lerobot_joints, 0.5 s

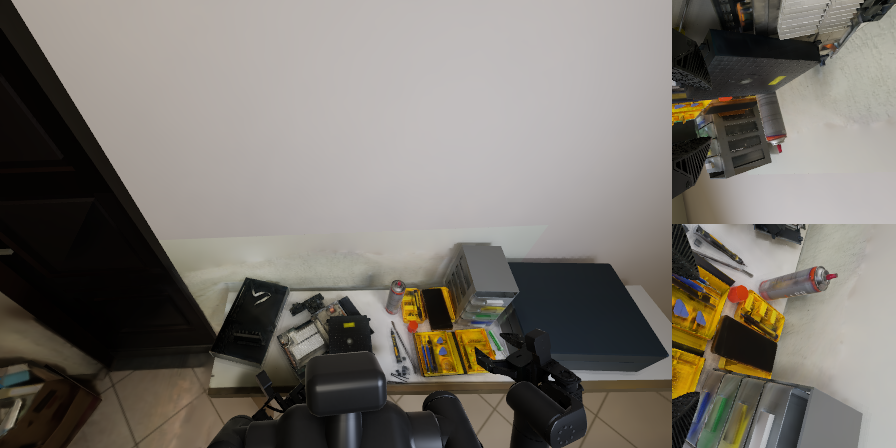R joints 23 -24 -71 -151 5 75 96, 267 -446 205, 76 30 -58, 37 -93 -1, 95. L joints 56 2 8 -154 78 49 -7, 246 9 128, 68 -72 -10, -14 -26 96, 45. Camera -99 23 1156, 67 -4 -74, -5 -100 0
{"right_j1.pos": 22.6, "right_j2.pos": -24.0, "right_j3.pos": -70.8, "right_j4.pos": -151.1, "right_j5.pos": 5.4, "right_j6.pos": 75.2, "right_j7.pos": 96.1, "right_grip.pos": 100, "left_j1.pos": 55.8, "left_j2.pos": 2.3, "left_j3.pos": 7.9, "left_j4.pos": -154.4, "left_j5.pos": 77.7, "left_j6.pos": 48.7, "left_j7.pos": -6.6, "left_grip.pos": 48}

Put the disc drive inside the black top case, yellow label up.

{"right_j1.pos": 22.6, "right_j2.pos": -24.0, "right_j3.pos": -70.8, "right_j4.pos": -151.1, "right_j5.pos": 5.4, "right_j6.pos": 75.2, "right_j7.pos": 96.1, "right_grip.pos": 100, "left_j1.pos": 61.0, "left_j2.pos": 3.0, "left_j3.pos": -1.8, "left_j4.pos": -144.5, "left_j5.pos": 77.6, "left_j6.pos": 34.2, "left_j7.pos": -11.9, "left_grip.pos": 50}
